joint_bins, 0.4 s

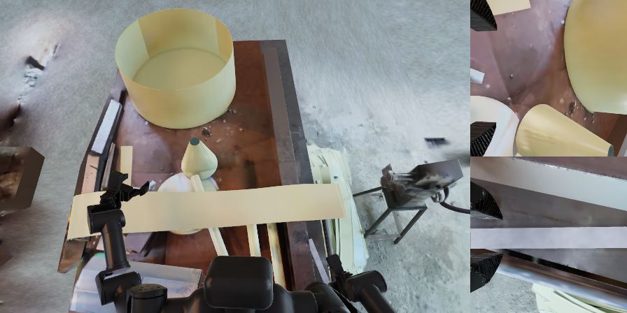R joints 58 -52 -16 -118 -48 55 -4, 72 -436 32, 4 1 -100, 23 -97 0, 43. L joints -19 31 10 -72 1 29 -47, 589 448 199, 75 -30 -59, -39 -92 -2, 105. Camera 32 14 1440, 47 -3 -88, -5 -100 1

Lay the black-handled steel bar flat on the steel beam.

121 128 137 135 131 124 129 102 128 128 128 128 128 128 128 255
